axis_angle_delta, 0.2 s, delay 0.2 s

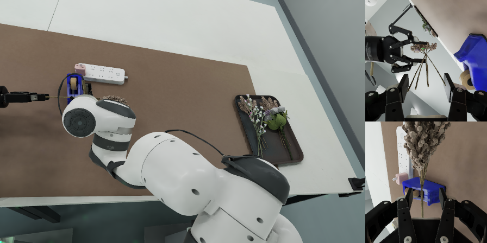R 466 113 122, 69 8 -72, -72 -8 -69, 51. L 460 259 123, 13 -99 -1, 64 9 -77, 56. Camera -36 -5 851, 49 -27 -82, -8 -96 27

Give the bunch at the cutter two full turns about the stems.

right position: 1.0 0.5 0.5; rotation: 0.00 -1.00 0.03 2.5; gripper: 5.1
left position: 0.0 0.1 0.3; rotation: -0.13 0.99 -0.01 47.4; gripper: 4.0
